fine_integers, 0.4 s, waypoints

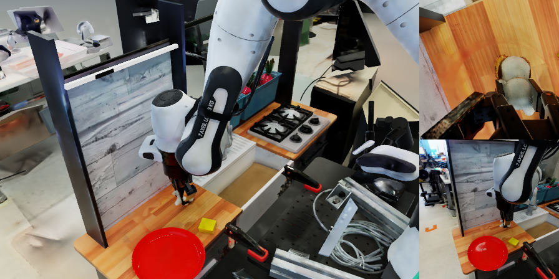R 584 60 64, 6 -13 -99, -95 28 -10, 33. Camera 44 567 752, 54 -63 -56, -76 -65 0
58444,5959,6396,18539,-24913,2280,3305

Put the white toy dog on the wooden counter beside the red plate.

59806,5251,3556,19520,-24451,2726,21
